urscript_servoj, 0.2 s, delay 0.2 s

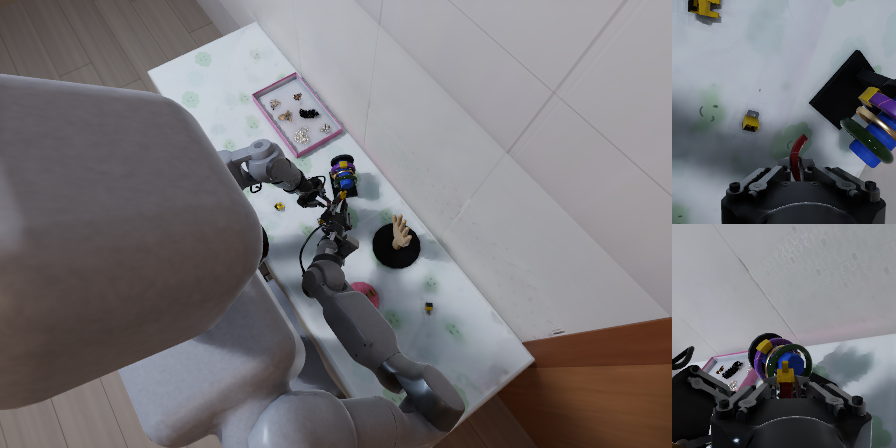R joints -21 70 -71 97 79 25 35, 391 217 130, 64 69 -34, 46 -70 -55, 18. L joints 83 -55 -31 -121 -145 -29 -62, 353 233 93, 42 -25 -87, 88 33 33, 9. Camera 107 -174 1105, 21 31 -93, 83 -56 0
servoj([-0.3748, 1.2140, -1.2431, 1.6948, 1.3704, 0.4289, 0.6051]) # right
rq_move(202) # right
servoj([1.4535, -0.9649, -0.5405, -2.1193, -2.5367, -0.4975, -1.0814]) # left
rq_move(228) # left

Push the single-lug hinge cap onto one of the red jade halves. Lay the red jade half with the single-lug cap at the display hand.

rq_move(170) # right
servoj([1.4538, -0.9666, -0.5448, -2.1173, -2.5327, -0.4965, -1.0800]) # left
rq_move(255) # left
